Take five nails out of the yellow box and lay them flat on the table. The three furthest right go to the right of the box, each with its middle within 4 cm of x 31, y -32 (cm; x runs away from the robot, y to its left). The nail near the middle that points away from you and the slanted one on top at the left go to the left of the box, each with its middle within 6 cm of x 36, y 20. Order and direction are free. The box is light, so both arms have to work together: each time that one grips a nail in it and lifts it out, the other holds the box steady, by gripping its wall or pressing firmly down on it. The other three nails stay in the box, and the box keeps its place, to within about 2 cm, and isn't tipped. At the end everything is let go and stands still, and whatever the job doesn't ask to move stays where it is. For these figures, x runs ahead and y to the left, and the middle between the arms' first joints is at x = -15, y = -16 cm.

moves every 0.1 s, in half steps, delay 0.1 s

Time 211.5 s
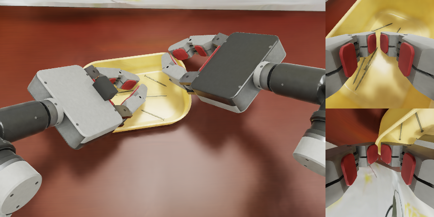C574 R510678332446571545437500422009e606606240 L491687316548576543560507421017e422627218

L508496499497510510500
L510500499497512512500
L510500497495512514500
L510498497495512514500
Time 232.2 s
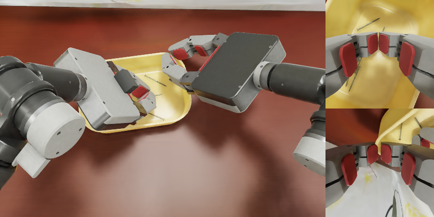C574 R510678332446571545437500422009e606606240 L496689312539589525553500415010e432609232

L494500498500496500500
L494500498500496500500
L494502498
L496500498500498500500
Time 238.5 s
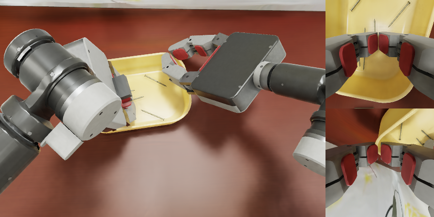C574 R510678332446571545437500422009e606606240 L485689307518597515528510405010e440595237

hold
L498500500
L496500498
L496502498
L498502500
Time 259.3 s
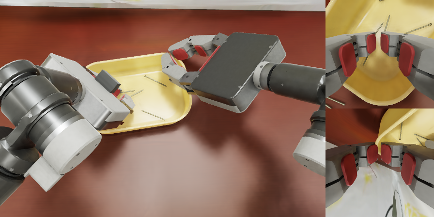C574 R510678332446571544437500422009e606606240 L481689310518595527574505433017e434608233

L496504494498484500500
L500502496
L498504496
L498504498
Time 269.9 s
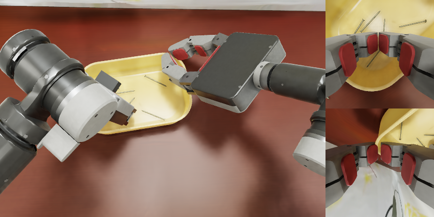C574 R510678332446571544437500422009e606606240 L480689304514598514581497441009e440597237

hold
hold
L502500500500500500508
L502500500500500500508
hold
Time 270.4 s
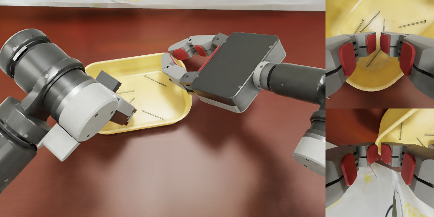C574 R510678332446571544437500422009e606606240 L481689304514598514581497441016e440596237

hold
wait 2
L500500498
L498502496
L500502496
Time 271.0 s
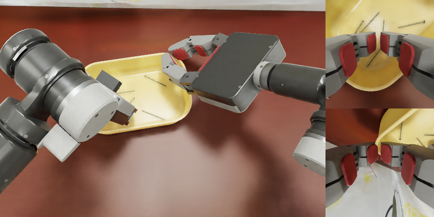C574 R510678332446571544437500422009e606606240 L481689304514598514580496441017e440596237

L500502498
L500504500
L500504498
L500504498
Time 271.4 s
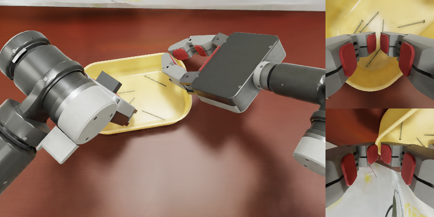C574 R510678332446571544437500422009e606606240 L481689304515598514580496441017e439597237

L498504500
L498504500
L500504500
L500504500
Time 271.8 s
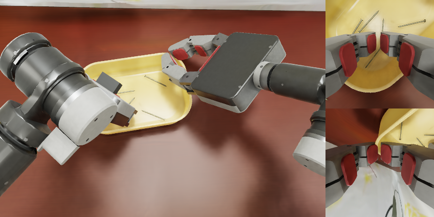C574 R510678332446571544437500422009e606606240 L481690304515598514581496441017e439598237

hold
hold
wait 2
L498500498
L496500496
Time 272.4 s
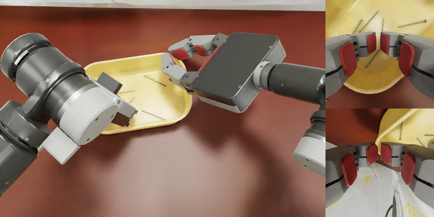C574 R510678332446571544437500422009e606606240 L481690304515598514581496441017e439598237

L496502498502500500500
L496502498
L496500496502500500500
L496500498
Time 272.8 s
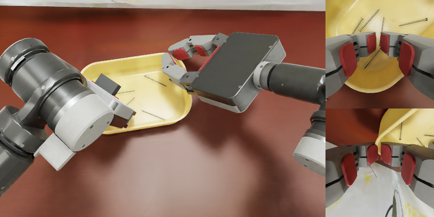C574 R510678332446571544437500422009e606606240 L480690304515598515580497440017e438600236

L496502498502500500500
L498500496
hold
hold
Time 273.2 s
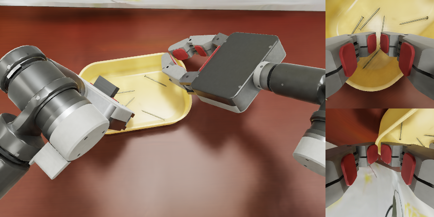C574 R510678332446571544437500422009e606606240 L480690303515598516580498440017e436603235

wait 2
L500496500
L500494502
L500492502
L500490500
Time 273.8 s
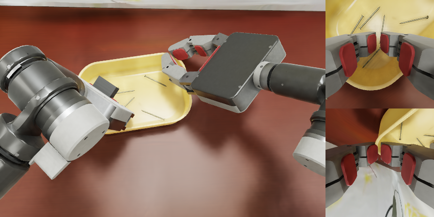C574 R510678332446571544437500422009e606606240 L479690303515598516580498441017e436603235

L502492504502502502500
L502498506502504502500
L502500504500506502500
L500498504498506502500
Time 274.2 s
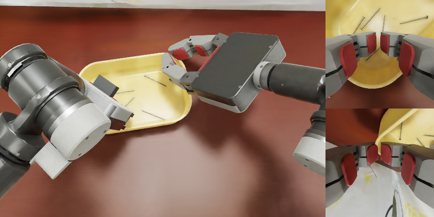C574 R510678332446571544437500422009e606606240 L479689303514598516579499439017e436601236

L502496506498506502500
L502496506500506502500
L502498504
hold
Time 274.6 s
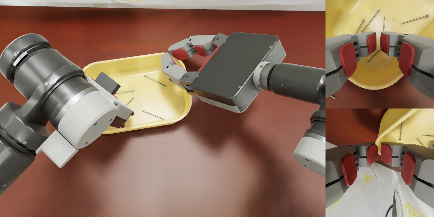C574 R510678332446571544437500422009e606606240 L479689304513598515577500436017e439598237

hold
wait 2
L502500502
L502502502
L500502502
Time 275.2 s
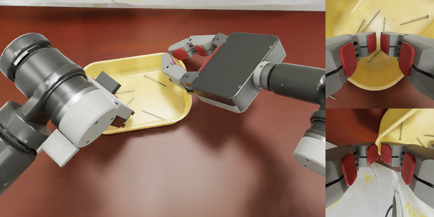C574 R510678332446571544437500422009e606606240 L480689305513598515577500436017e439598237

L500504502
L502504500
L502504500
L500506500
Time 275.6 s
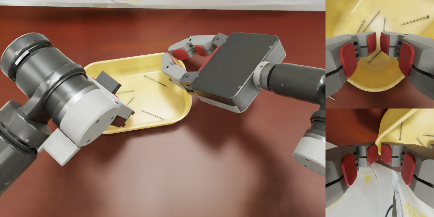C574 R510678332446571544437500422009e606606240 L480689305513598515576500436017e439597237

L500504500
L500504500
L500504500
hold
